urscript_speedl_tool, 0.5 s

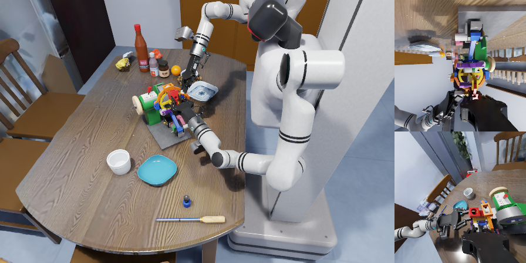R -58 582 816, -34 71 -61, -46 44 77, 13. L -87 595 765, -52 -8 85, -86 -1 -52, 22. Camera 807, -1 71 70, 100 1 0

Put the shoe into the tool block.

speedl(in_tool([0.019, 0.001, 0.015, 0.00, 0.00, 0.00]), a=5) # right
rq_move(255) # right
speedl(in_tool([0.000, 0.001, 0.000, 0.00, 0.00, 0.00]), a=5) # left
rq_move(255) # left
